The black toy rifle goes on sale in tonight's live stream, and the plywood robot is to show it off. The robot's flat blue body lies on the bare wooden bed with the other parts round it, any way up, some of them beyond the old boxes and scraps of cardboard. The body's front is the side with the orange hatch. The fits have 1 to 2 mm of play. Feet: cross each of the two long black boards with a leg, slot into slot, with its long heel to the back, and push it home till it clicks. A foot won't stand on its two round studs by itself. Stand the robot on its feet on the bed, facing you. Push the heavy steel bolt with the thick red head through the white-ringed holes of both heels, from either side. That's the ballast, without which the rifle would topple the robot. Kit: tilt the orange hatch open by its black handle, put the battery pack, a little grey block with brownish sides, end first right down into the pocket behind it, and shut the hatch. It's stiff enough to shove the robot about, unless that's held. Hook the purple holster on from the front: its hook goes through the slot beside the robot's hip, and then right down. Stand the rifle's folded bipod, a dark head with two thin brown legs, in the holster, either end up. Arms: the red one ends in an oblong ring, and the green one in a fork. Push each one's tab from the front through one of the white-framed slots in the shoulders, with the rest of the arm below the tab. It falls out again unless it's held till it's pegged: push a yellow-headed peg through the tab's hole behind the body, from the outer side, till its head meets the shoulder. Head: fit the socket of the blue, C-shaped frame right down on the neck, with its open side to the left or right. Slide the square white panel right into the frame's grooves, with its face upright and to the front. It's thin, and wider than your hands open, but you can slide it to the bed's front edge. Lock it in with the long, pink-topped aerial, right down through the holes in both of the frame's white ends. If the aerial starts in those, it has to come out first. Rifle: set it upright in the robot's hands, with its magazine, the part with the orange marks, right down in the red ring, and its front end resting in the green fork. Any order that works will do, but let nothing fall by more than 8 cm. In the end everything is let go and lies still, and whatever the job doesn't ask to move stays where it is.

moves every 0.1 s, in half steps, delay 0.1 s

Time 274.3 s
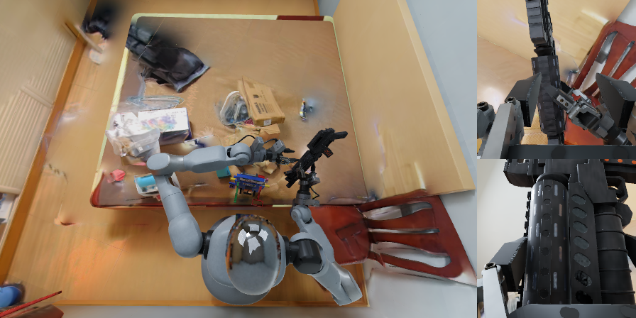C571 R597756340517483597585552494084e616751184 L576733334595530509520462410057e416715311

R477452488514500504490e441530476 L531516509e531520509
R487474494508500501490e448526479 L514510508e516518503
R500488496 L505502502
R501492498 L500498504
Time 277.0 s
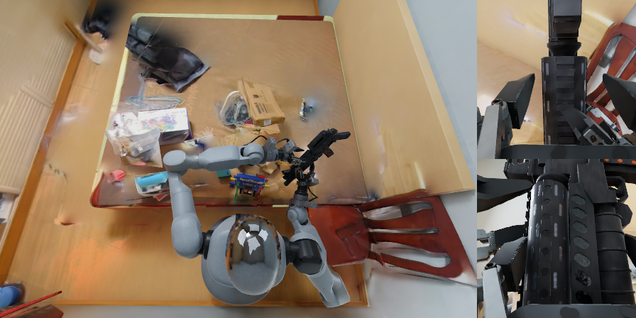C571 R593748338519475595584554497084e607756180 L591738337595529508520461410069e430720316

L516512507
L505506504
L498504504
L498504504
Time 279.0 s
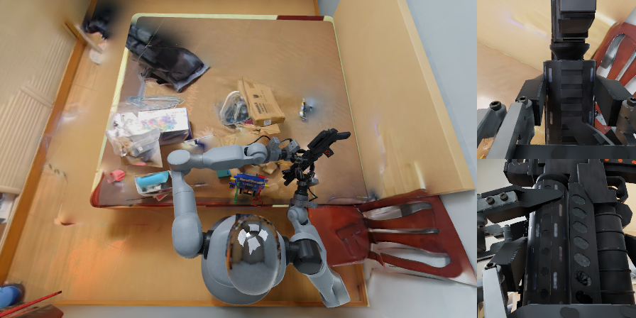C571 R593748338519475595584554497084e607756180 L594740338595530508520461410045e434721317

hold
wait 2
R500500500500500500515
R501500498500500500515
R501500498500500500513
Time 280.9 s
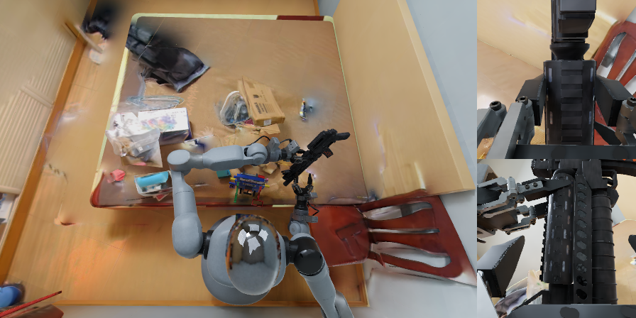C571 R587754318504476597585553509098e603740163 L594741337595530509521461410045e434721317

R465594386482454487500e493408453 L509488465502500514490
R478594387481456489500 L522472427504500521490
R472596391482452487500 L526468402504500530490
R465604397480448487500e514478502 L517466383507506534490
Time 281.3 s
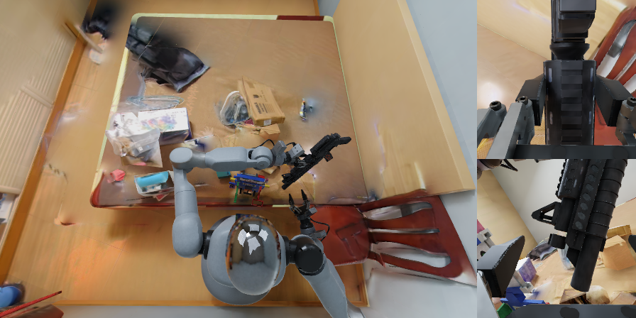C571 R577770295468487594581548534098e609721158 L596740329589543511528465411045e439715319

R465608401479446488500e506506507 L503472385509508535490
R473604418482446487500 L475484395510512533490e539390506
R469606432482444486500 L453492398510518533490e516382498
R471594443485450489500e550532555 L432506417510520531490
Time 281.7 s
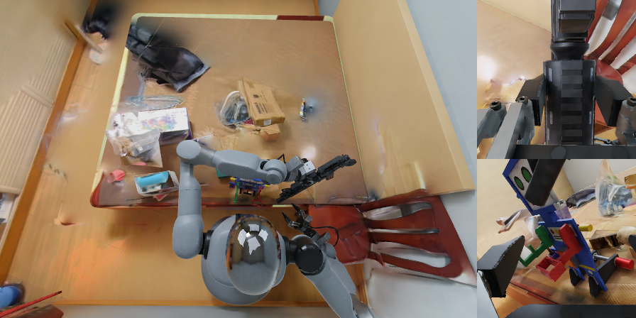C571 R568790276432502573565547559098e616720163 L594736306577564507529476408045e450698322

R474580451486458492500e537534549 L426512421507522527490
R485556469489472495500 L415516429505522524490e468426484
R490540478491480496500 L414514433505524522490e461420478
R495524487495490498500 L404526444507524523490
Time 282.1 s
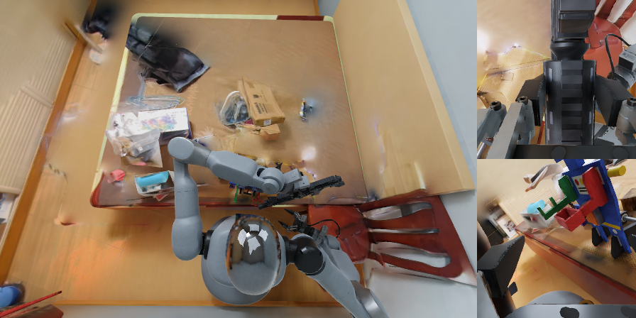C571 R563803268415511551550549572098e625725172 L578738289563577499518484403045e446681319

R500510496 L403532448507524523490
R502504496 L396540463507524523490e456360428
R502504496 L395544475510522522490e461374421
R502504496 L393554498511518520490
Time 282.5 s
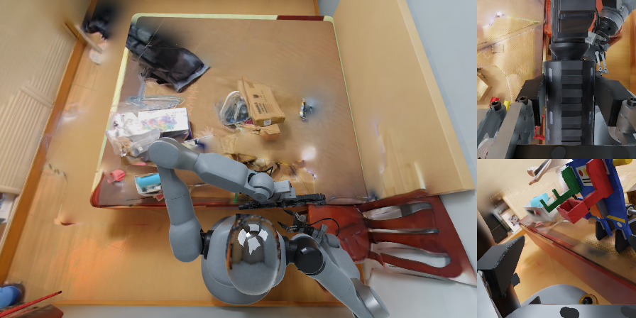C571 R562805267413512549548550572098e626726174 L558745279550586492502489401045e437659309

R502504496 L394558507509518519490
R502504496 L395564519508516517490e459468460
R502504496e509492509 L400566528511514516490e459482469
Re511492509 L406566530509512515490
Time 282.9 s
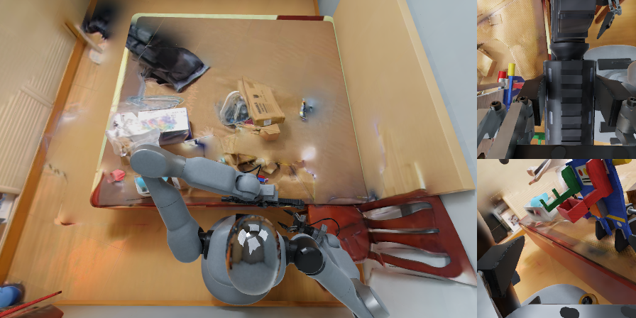C571 R562805267414512549548550572098e626725174 L537757281538592493489497401045e428650300

L409564527507512514490
L432562520503508508490e479506493
L454560510502504505490e503494497
L475548506
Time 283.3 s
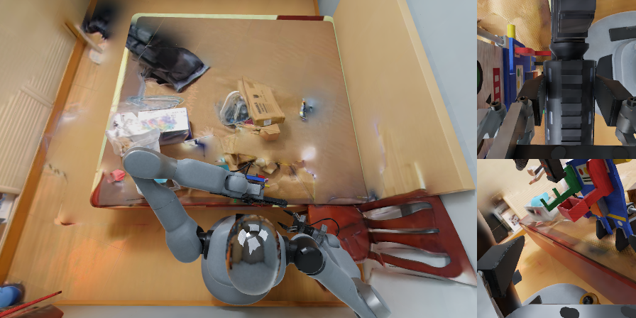C571 R562805267413513548548550572098e627725175 L522769286532595495481501402045e422652298

L489540504
L497522501e524490504
L497508501e519484497
L498502505
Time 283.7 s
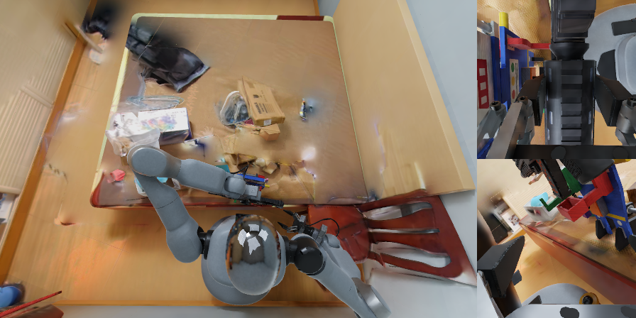C571 R562806267414513549548550572098e627724175 L520775286531595495481501402045e425651300

L497502503
L497502503
L497502503
L498502504
L498502504
L498502504
L498502504
L498502504
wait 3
L499502497
L501506494502502501490
L501508492e539464487
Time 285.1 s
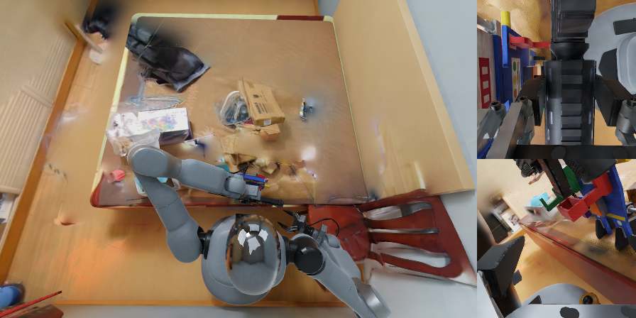C571 R562806267414513549548550572098e627724175 L520776287530595496481502402045e426650299

L501506492e545452478
L497504501
L498508499
L500506500e518484493
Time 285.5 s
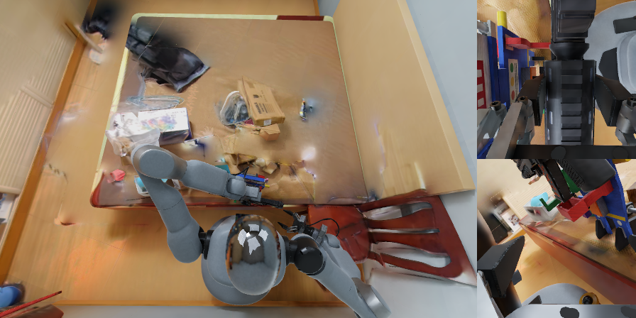C571 R562806267414513549548550572098e627724175 L520777286530595496480502402045e432644297

L500508500e521482492
L499508502
L499508502
L500510500
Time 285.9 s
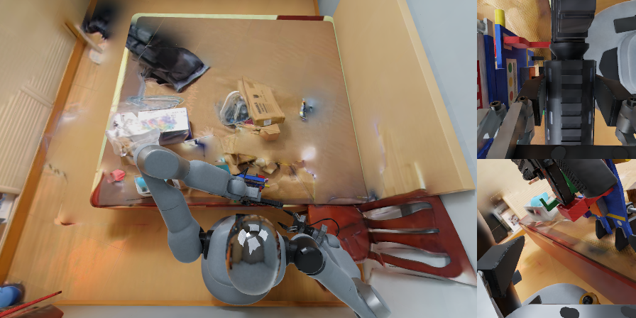C571 R562806267414513549548550572098e627724175 L520779286530595496480502402045e436643297

L502510501
L502510501
L501510503
L499510502
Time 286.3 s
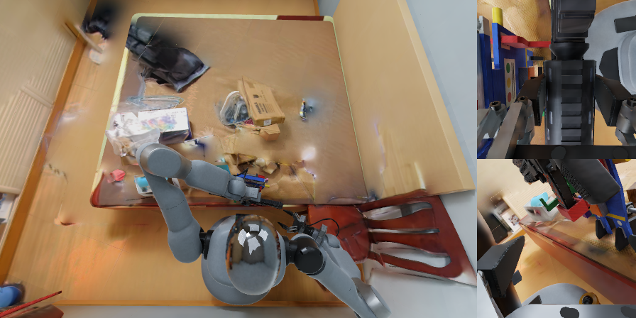C571 R562806267414513549548550572098e627724175 L520781286530595496480502402045e437644298

L500510500
L500510500
L499510502
L501510503
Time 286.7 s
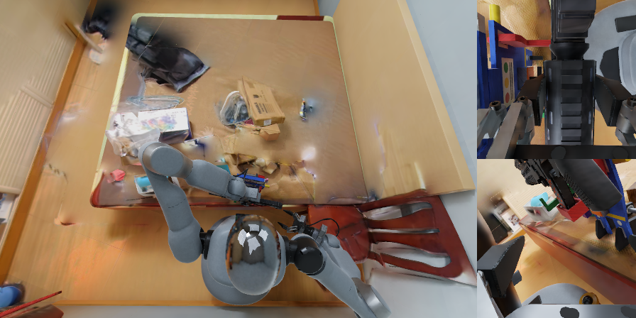C571 R562806267414513549548550572098e627724175 L520783286530595496480502402045e438645300

L501510503
L499510502
L499510502
L500510500
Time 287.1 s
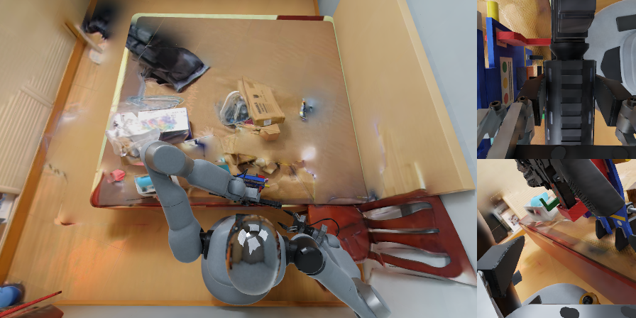C571 R562806267414513549548550572098e627724175 L520785286530595496480502402045e438647301

L500510500e494516513
L499510502e492518512
L502510501
L501508503
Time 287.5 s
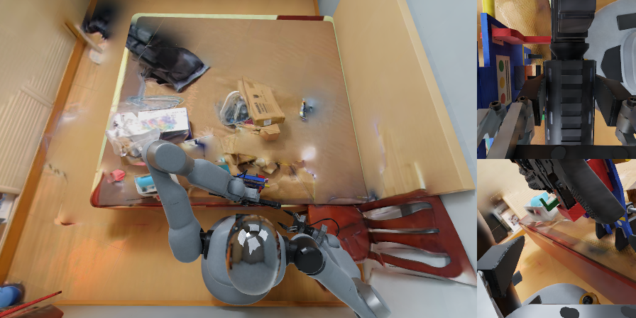C571 R562806267414513549548550572098e627724175 L519788286530595496480502402045e438649303

L500508500
L499510502
L499510502
L499510502
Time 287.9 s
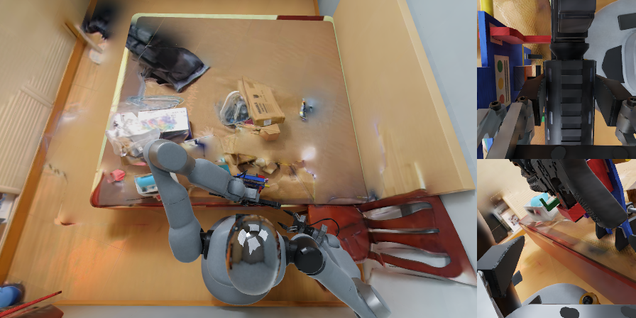C571 R562806267414513549548550572098e627724175 L519790286530595496480502402045e438651305

L499510502e493516510
L497510501e491518509
L499508502
L499508502
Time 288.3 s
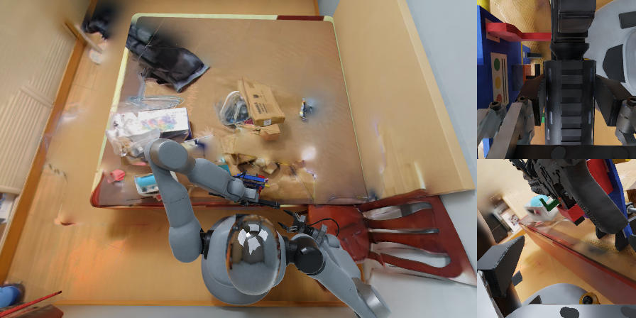C571 R562806267414513549548550572098e627724175 L519792286530595495480502402045e438654306

L499510502
L500510500
L499510502
L497510501
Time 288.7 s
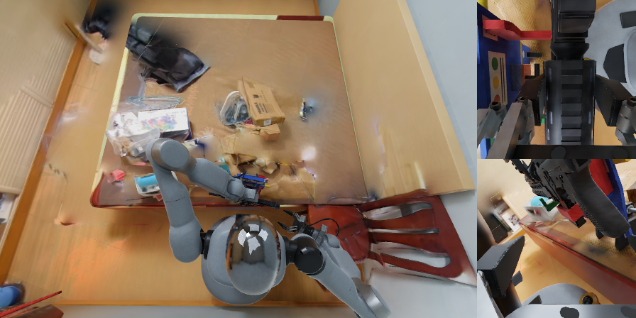C571 R562806267414513549548550572098e627724175 L518794287530595496480502402045e438655307

L497510501e492516508
L498510499e491518509
L502506501
L504504502
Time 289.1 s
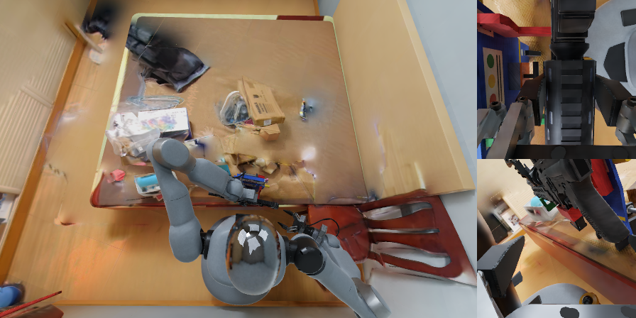C571 R562806267414513549548550572098e627724175 L518796287530595495480501402045e438658309

L501506503
L499510502
L500510500
L502506501
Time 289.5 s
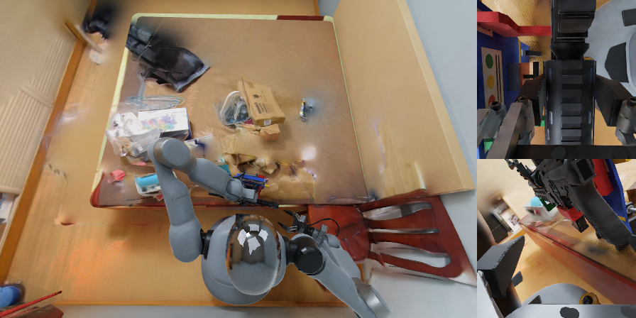C571 R562806267414513549548550572098e627724175 L518797287530595496480502402045e438659310

hold
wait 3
L500502500
L501504498
L499506497
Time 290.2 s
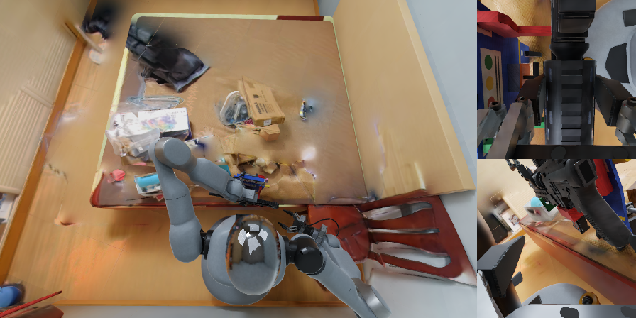C571 R562806267414513549548550572098e627724175 L518798287530595496480502402045e438660310

L498506499
L497504501
L497504501
L497502501
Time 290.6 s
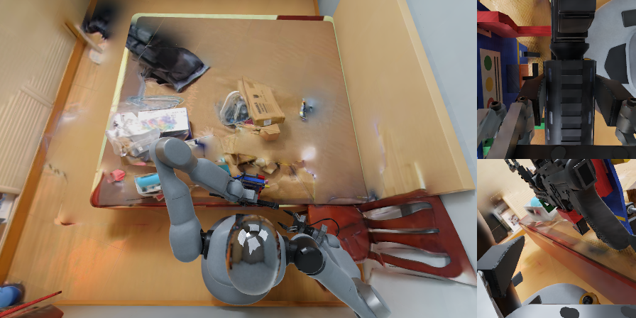C571 R562806267414513549548550572098e627724175 L518798286530595495480502402045e439660310

L497502503
L497502503
L497502503
L497502503
L497502503
L499502502500502500530
L500500500501502498530
L500500500500500500527
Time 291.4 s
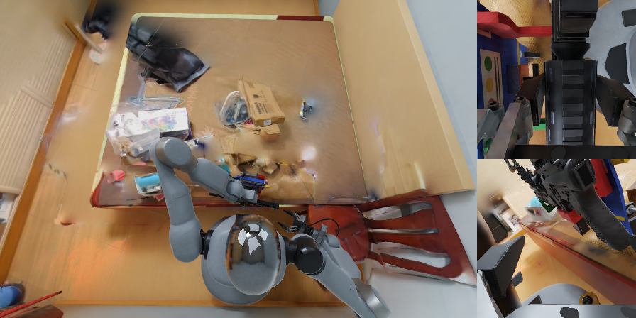C571 R562806267414513549548550572098e627724175 L518799287531595495479502402056e439660310

L497500497500500500509
R512498492 L493482497
R526496485 L487466499
R538496480 L480440500
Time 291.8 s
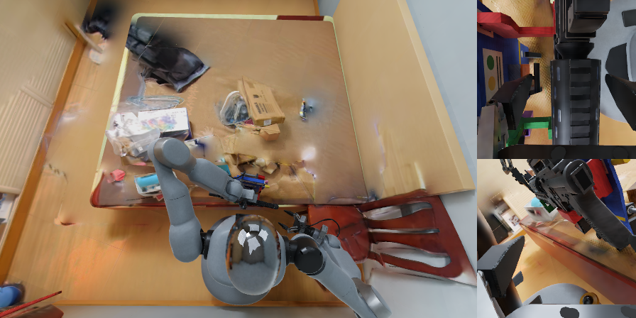C571 R564805266413512549548550572098e627724175 L518797287531595496479502402074e436658308

R543496477 L474424499
R546496476 L455420504
R546496476 L436426506
R540498479 L407448513
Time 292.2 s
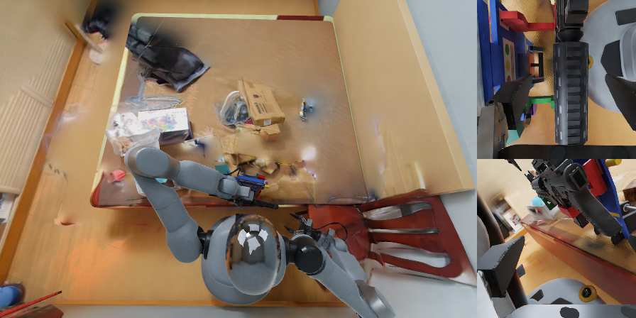C571 R572804261413512549548550572098e628720175 L510782288531595495479502402074e423648295

R534498482 L388466516e387480380
R519500491 L380472514e389496370
R508500497 L382472515
Re511490509 L385474517
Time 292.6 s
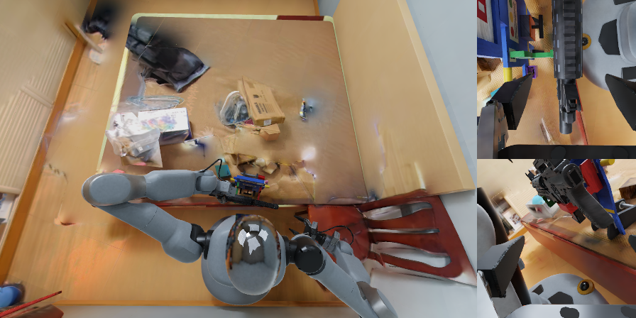C571 R577804258414513549548550572098e629719174 L487774291531595495478502402074e400645270

Re511490509 L384472519
L399474521e436546384
L414478521e452544406
L441484515
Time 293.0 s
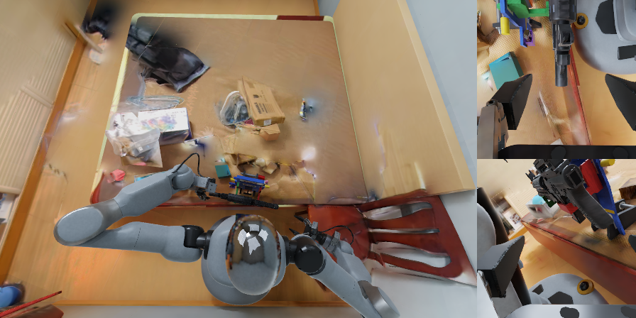C571 R577803258413513549548550572098e630718176 L465769294530595495478502402074e385651246

L458488512
L481494504
L495498502
hold
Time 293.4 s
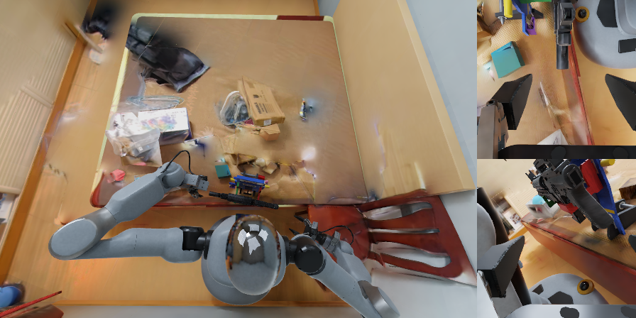C571 R577803258414513549548550572098e630718176 L458767296531595496479502402074e383654238

hold
hold
hold
hold
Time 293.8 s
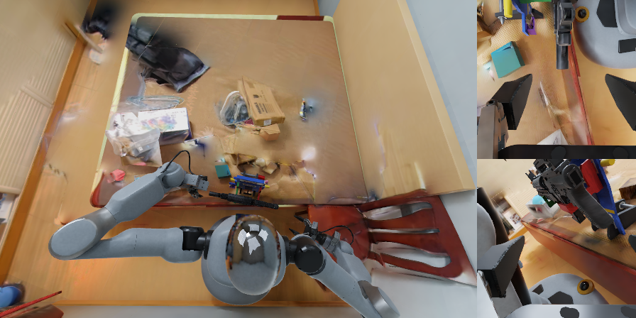C571 R577803258414513549548550572098e630718176 L458767296531595496479502402074e383654238

hold
hold
hold
hold
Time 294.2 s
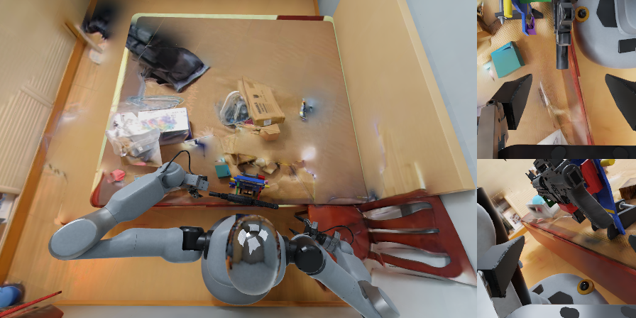C571 R577803258414513549548550572098e630718176 L458767296531595496479502402074e383654238

hold
hold
hold
hold
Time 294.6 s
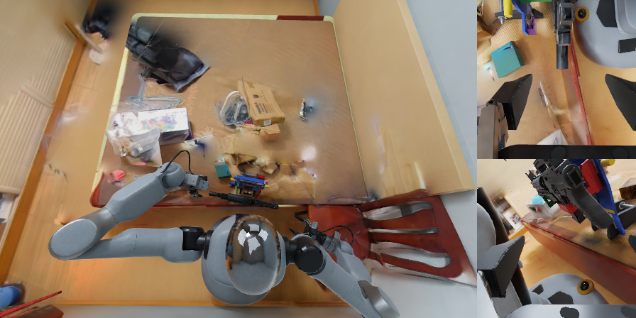C571 R577803258414513549548550572098e630718176 L458767296531595496479502402074e383654238

done
